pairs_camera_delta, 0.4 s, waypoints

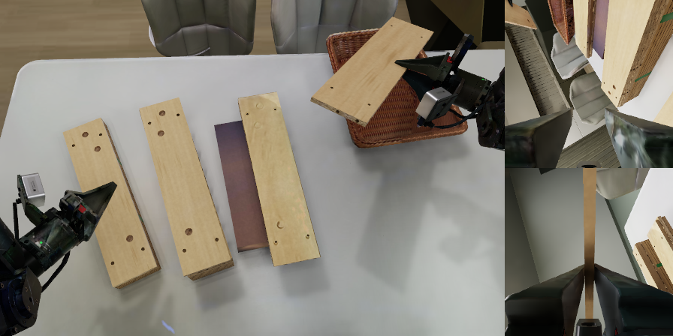R 267 -184 668, -85 -44 28, -11 67 73, 8. L -236 41 609, 48 -57 66, -47 47 75, 35. Camera 800, 0 -39 -92

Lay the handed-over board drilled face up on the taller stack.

R: position x=-16 y=+1 z=-19 rotation rx=-31.0 ry=-16.6 rz=+11.0 grip=-8 | L: position x=+0 y=+0 z=+0 grip=-1
